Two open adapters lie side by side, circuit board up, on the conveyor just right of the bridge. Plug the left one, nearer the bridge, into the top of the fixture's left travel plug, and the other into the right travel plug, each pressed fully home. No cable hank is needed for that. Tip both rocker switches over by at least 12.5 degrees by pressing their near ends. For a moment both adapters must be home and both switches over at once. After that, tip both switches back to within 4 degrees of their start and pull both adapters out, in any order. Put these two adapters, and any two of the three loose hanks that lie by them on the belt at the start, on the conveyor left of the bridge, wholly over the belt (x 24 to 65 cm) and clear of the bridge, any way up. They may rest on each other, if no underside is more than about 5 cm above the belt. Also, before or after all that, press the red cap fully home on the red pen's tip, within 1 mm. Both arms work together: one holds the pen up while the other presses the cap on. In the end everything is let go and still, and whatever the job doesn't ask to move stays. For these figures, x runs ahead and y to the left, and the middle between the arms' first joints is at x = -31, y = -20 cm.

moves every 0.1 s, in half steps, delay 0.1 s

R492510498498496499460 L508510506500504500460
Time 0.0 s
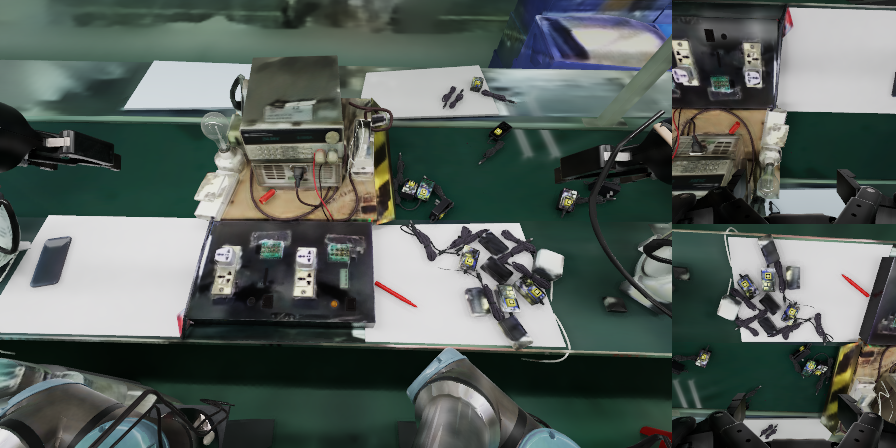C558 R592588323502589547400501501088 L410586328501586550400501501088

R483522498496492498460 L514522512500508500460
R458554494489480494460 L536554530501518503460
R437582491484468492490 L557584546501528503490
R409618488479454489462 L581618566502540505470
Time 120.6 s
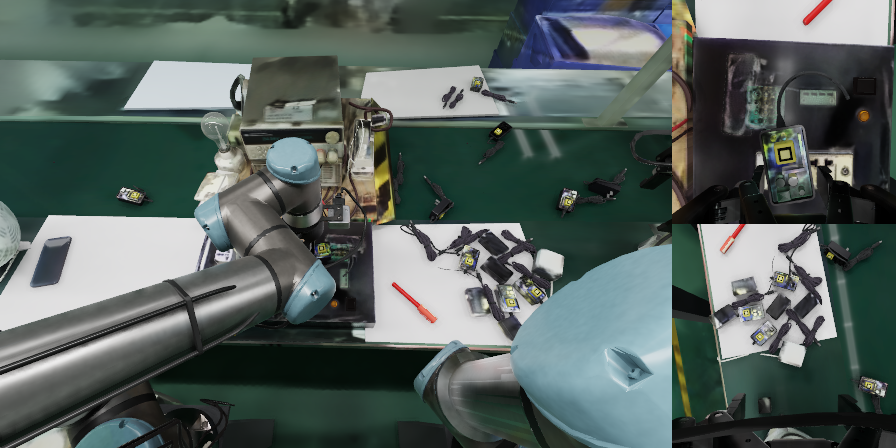C558 R641616326500600500520500598088 L484662328500600500499500400048

L500500500500500500460
L500500500500500500460
L500500500500500500460
hold
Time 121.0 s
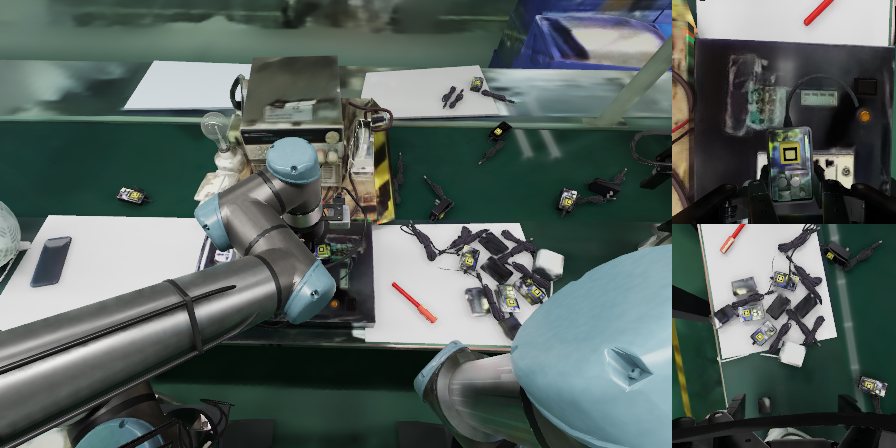C558 R641616326500600500520500598088 L484662328500600500499500400042

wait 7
L500498500
L500496500
L500492500
L500486500
L500482500
L500480500
L500480500
L500480500
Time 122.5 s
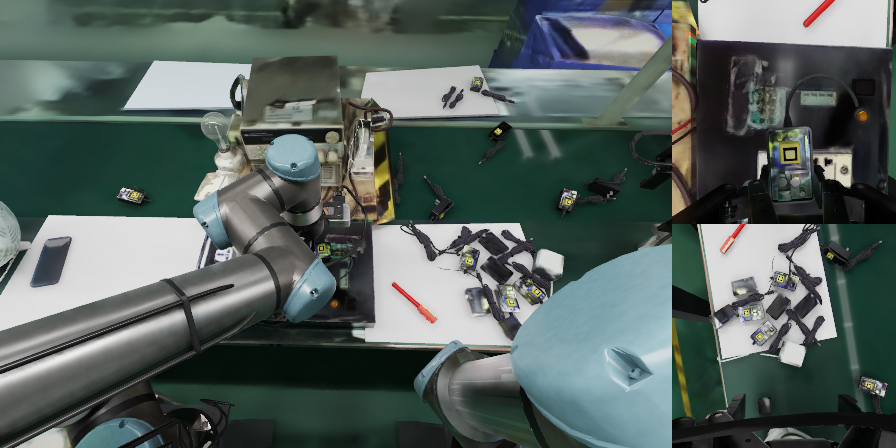C558 R641616326500600500520500598088 L484661328500600500499500400042

L500476500
L500472500
L500456500
L502444501
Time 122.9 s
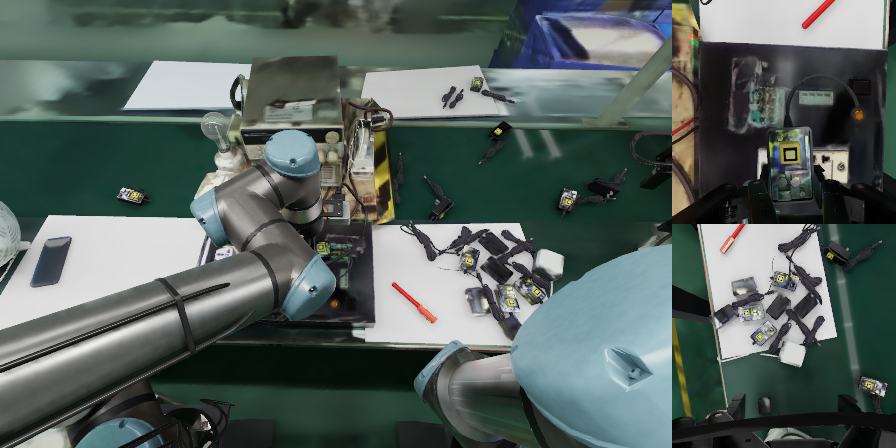C558 R641616326500600500520500598088 L484658328499600499499499400042

L494420503
L486400504
L449410511501500503490
L413424519
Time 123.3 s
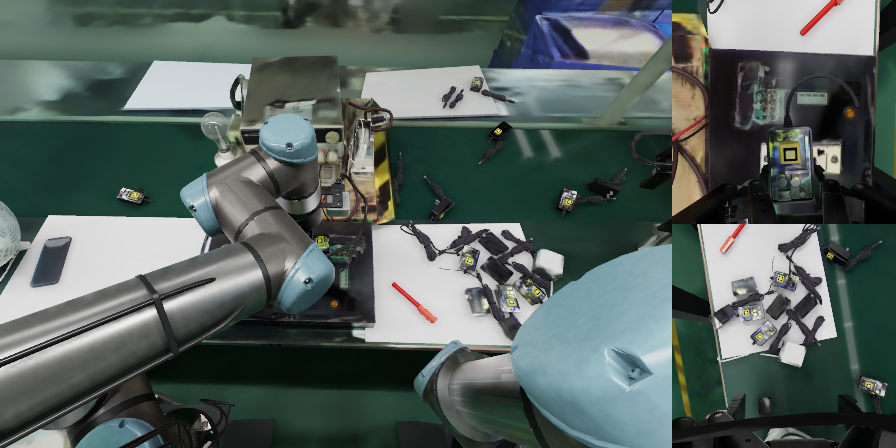C558 R641616326500600500520500598088 L483650328499600499499499400042

L365450528502500505490
L327470535501500507490
L300484539500500509490
L282494540502500510490
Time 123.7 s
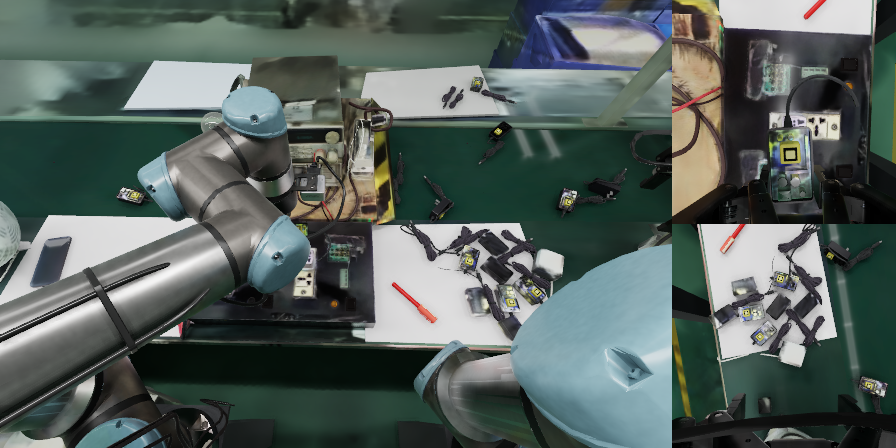C558 R641616326500600500520500598088 L470643331498600500499500400042

L274498541501502512490
L272500542501502512490
L270502541501502512490
L270502541501500512490
